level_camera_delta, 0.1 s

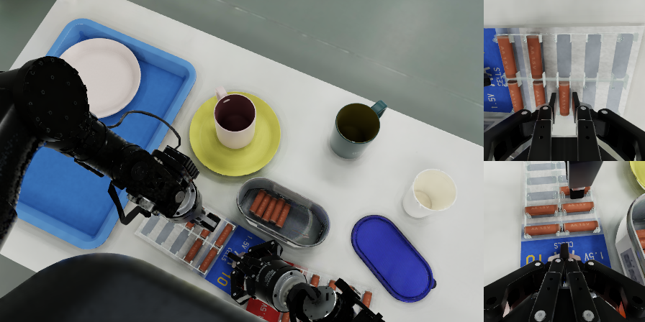R -13 982 148, -56 71 43, 61 0 80, 0. L -90 981 228, 11 99 2, -84 8 54, 23. Camera 1000, 0 95 33, 100 0 0

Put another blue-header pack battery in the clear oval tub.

R504506497500500500501 L501499500499500500477
